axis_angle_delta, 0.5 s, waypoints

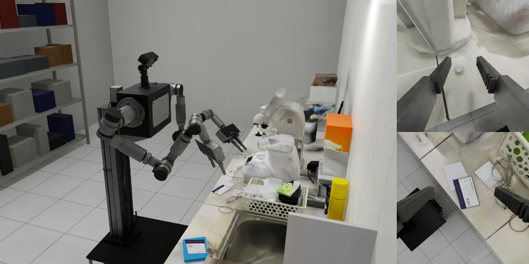R 552 -175 122, 27 32 -91, 76 -66 -1, 83. L 588 257 57, 76 -28 -58, -34 -94 0, 36. Base. Head 0 33. Camera 941 -1675 877, -29 89 -34, 95 31 0

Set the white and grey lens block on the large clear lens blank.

right position: 0.0 0.0 0.0; rotation: -0.62 -0.01 -0.78 0.1; gripper: 8.4
left position: 1.6 0.4 -4.2; rotation: -0.68 -0.64 -0.35 0.7; gripper: 3.5
base: 0.0 0.0 0.0
head: 0.0 -0.1
